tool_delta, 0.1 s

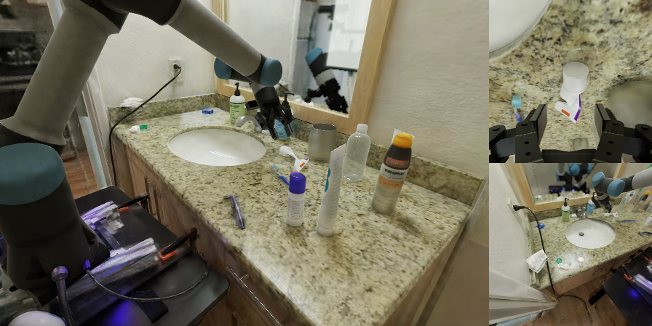R 129 300 830, 37 76 -52, 86 -7 51, 48. Camera 379, 1 45 89, 100 -1 0

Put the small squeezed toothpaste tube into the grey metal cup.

R502499502500500500501
